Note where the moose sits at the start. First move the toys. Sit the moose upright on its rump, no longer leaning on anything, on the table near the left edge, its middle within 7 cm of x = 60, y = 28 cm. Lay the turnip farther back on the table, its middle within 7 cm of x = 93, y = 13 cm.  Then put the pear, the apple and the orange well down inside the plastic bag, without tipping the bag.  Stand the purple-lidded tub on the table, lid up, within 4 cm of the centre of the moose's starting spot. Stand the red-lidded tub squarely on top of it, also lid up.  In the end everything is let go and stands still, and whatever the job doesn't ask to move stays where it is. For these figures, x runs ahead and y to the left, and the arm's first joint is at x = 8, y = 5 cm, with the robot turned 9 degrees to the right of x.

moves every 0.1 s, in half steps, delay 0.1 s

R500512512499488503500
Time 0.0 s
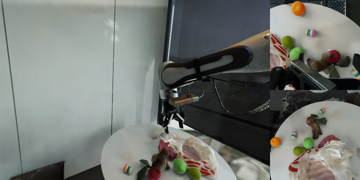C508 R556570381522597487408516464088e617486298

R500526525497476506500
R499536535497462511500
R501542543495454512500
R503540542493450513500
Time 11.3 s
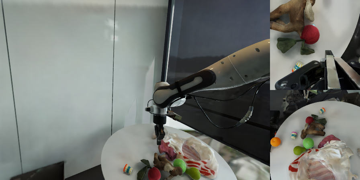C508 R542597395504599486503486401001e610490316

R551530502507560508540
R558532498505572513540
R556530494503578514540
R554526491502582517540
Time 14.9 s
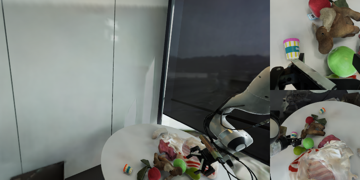C508 R590631399429569514494474596088e624490321

R497502506
hold
hold
hold
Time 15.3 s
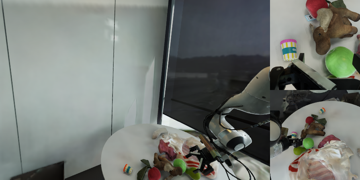C508 R590631400428568514495475597088e624490322

hold
hold
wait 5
R481516499502500499500
R460536502504498500500
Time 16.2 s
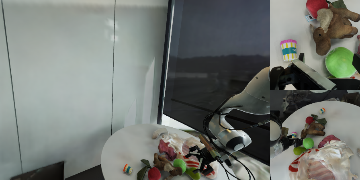C508 R589631400428568514496475597088e624491323

R447552504506498499500
R447566504504496495500
R456568508503494494500
R466562512503494494500
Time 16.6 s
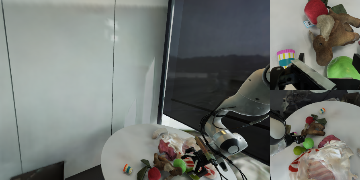C508 R581636399426566516497474596088e621492327

R483548514505496493500
R489542513505496493500
R490536510505496493500
R490534510505496493500
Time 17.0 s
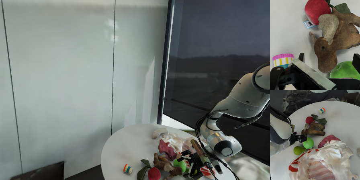C508 R577640400426566515497474596088e619495332

R489534508505496493500
R489534508504496491500
R489536506502496492500
R489536506502496492500
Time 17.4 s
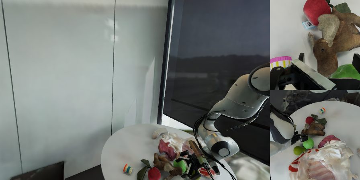C508 R575641401426566516497474596088e618496334

R494532506503496494500
R498528505505496493500
R503524505505496493500
R504520503505496493500
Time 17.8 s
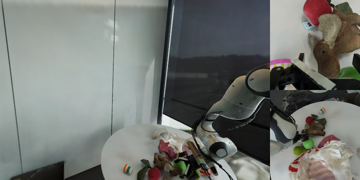C508 R574643402426566515497474597088e618497336

R504520503505496493500
R504518503505496493500
R503516501503496494500
R503512501
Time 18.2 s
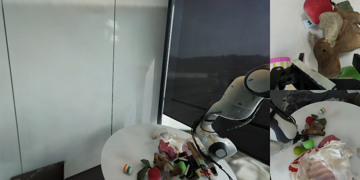C508 R574644402427567516496473596088e617497336

R504508503
R504502503
R504500503
R503498501
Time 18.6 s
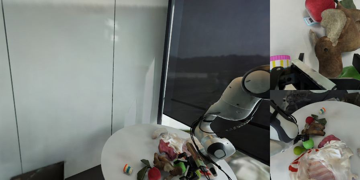C508 R574646402428568515494472596088e617498337

hold
hold
hold
hold
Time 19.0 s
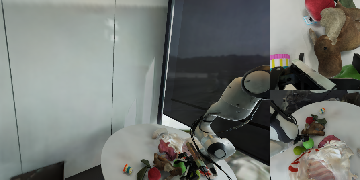C508 R574646402428568515494472596088e616498337

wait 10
R499498498500500500460
R499498498500500500460
R499496498500500500460
R501496497500500500460
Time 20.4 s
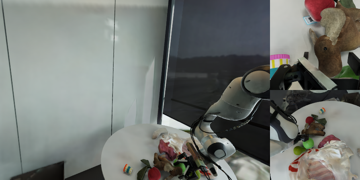C508 R574646402428568515494472596069e616498337

R502496499500500500460
R502496499500500500460
R502496499500500500460
R501496497500500500466
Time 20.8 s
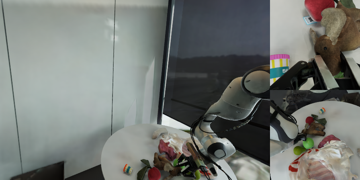C508 R574646402428568515494472596032e616498337

R501498497500500500469
R501498497500500500469
R501458497500500500469
R501418497
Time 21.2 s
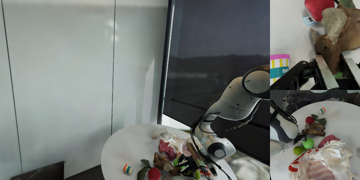C508 R574645402428568516494472596031e617497335

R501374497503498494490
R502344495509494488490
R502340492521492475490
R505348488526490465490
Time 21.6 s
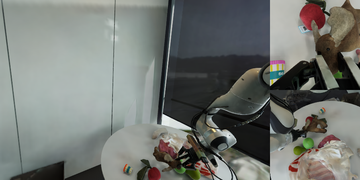C508 R574628404430569517491467594020e619491321

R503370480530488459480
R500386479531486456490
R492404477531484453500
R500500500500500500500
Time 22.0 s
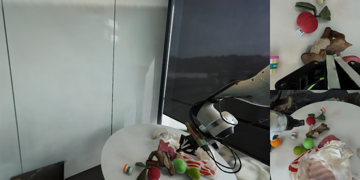C508 R573609403443579524475456587000e623486301

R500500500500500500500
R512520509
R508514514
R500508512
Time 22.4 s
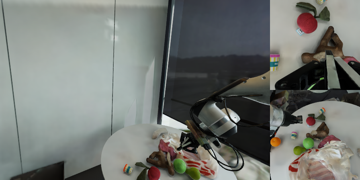C508 R573608401443578524478456587000e624485296

R498508513
R498508513
R499506510506480485540
R499504510511464474540
R498502508515450465540
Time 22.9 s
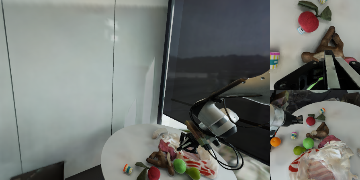C508 R573608401444580522471456585008e624485297

R496500505519442460540
R494500501518438458535
R496502500518436458525
R496504502518434458516
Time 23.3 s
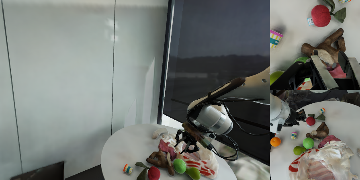C508 R573608401458590515434459563051e623485298

R499506503516432459506
R501508502516430462500
R501508502514428463500
R501510502511426462500
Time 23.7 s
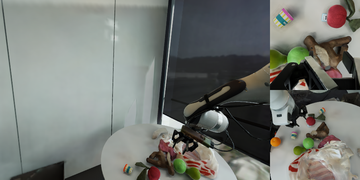C508 R572609401471595512412469535057e622485298

R501510502511426462500
R500512500509426463500
R500514500508424464500
R500514500508424464500
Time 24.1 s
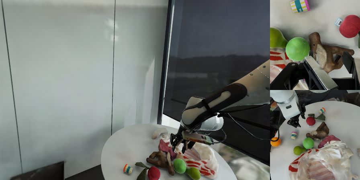C508 R572611400486598511401486497057e620486300

R501516502507424462500
R501518502505424463500
R501518502503422464500
R499520503503422464500
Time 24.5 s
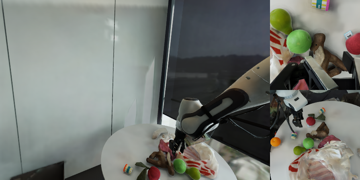C508 R572614400500599513409505459057e618486303

R499520503503422464500
R498522501501422465500
R496524500501422465500
R495526503501422465500
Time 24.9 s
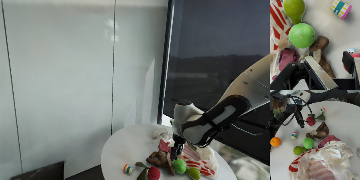C508 R573618399512597519439522424057e617487306

R492526502501422465500
R490528503501420468500
R488530502501420468500
R486532503502420470500
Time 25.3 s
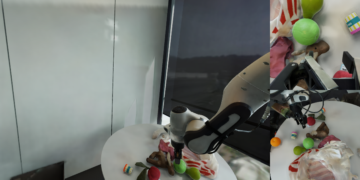C508 R573622399521595525473530409057e615487309

R484534500501420472500
R483536498501420472500
R484538495501418472500
R484538493503418473500
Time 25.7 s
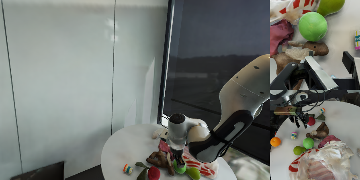C508 R573628400524590536522532408057e613489314

R484540493503418473500
R484540493504420475500
R484540493504420475500
R487538493505420477500
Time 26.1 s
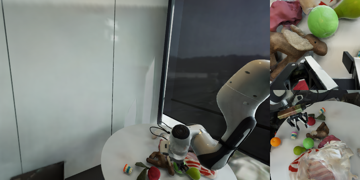C508 R572633400521585548558528423057e612490318

R487538493508420477500
R488538491512422480500
R487536489514424483500
R486534487514434488500
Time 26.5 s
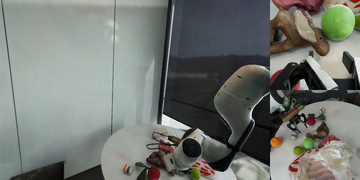C508 R571639400508578561590520462057e611492323

R486528487514442488500
R490518490511464494500
R492508493506482499500
R492500493504494503500
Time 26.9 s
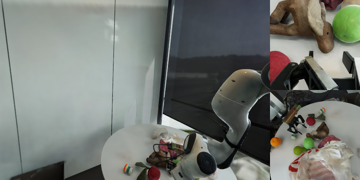C508 R570643400498575566598516485057e610493326

R492496493
R492496493
R492496493
R493496492
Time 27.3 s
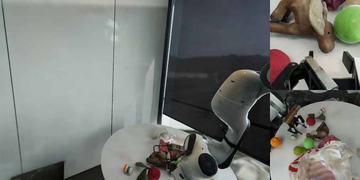C508 R570643400497575567598516487057e610494326

R496496493
R498496496
R502496499
R503496501
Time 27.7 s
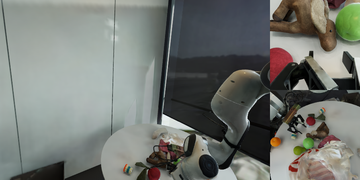C508 R569643399496574567598517487057e610493326

R503496501
R503496501
R503496501
R503496501
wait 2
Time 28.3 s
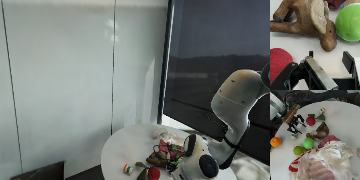C508 R569643399496574567598517487057e610493326

hold
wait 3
R500518509497502499494
R503534519497504499494
R501550531
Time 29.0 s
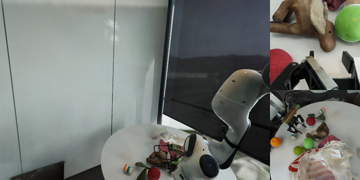C508 R570643399496574567598517487053e610493326

R498564542
R494570547
R491572546
R492558536
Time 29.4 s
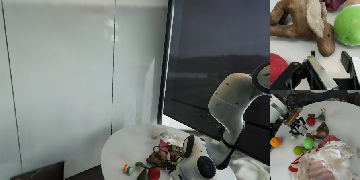C508 R570648404497574568598517486051e609497332

R493546524
R483532514496498500500
R473524506496496502500
R466520500498494501500
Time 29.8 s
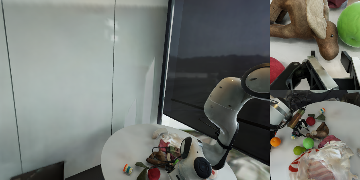C508 R569651406497574567598517486051e608499336

R461520496498492501500
R460520494497492499500
R468522499497494499500
R470522500
